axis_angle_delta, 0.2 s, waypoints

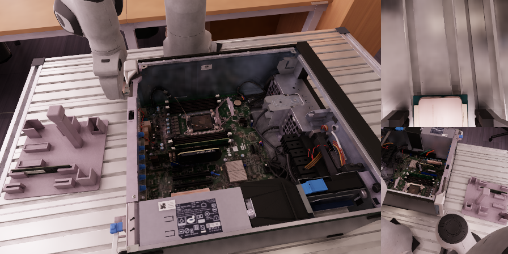R 152 -167 -12, 1 0 -100, 92 39 1, 64. Camera 595 219 510, -55 -20 -81, -32 95 -1

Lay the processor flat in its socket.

rotation: -0.32 0.48 0.82 0.8; gripper: 4.6
